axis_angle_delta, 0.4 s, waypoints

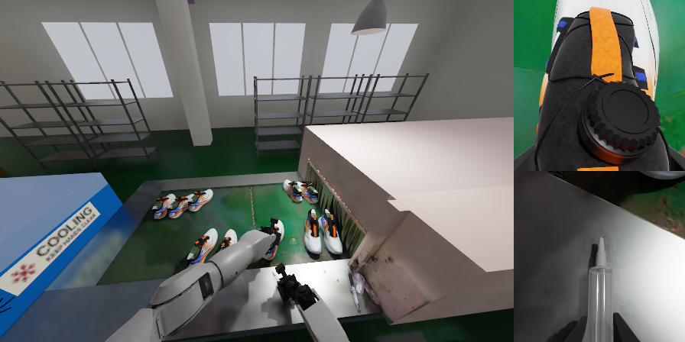R 482 -45 45, 55 36 -75, 54 -84 -1, 14. L 703 -24 93, 50 -21 -84, -39 -92 0, 66. Base. Camera 149 61 938, 84 0 -54, -1 -100 -2

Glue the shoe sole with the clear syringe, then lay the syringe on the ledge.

right position: 0.1 -0.2 0.2; rotation: -0.80 0.25 -0.54 0.7; gripper: 0.0
left position: 0.4 1.2 -0.3; rotation: 0.73 -0.17 0.66 1.2; gripper: 2.6
base: 0.0 0.0 0.0
